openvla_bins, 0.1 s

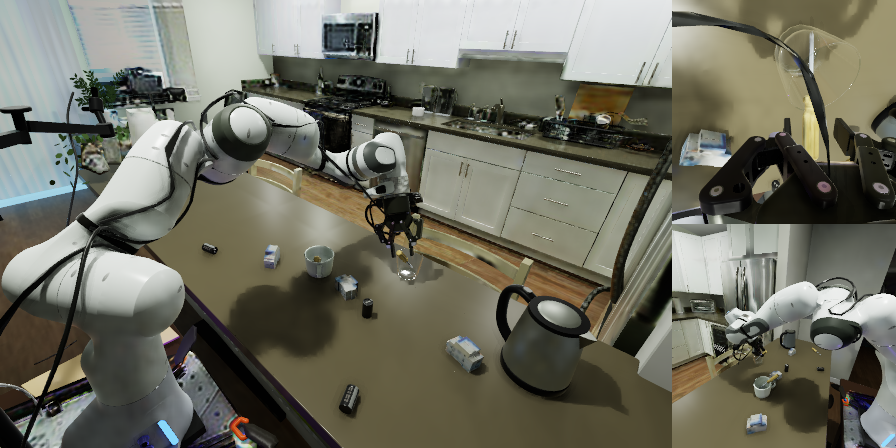R 192 84 938, 12 99 -5, 89 -13 -44, 50. Camera 628, 2 -87 -49

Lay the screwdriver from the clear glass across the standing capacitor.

128 128 128 128 128 128 146
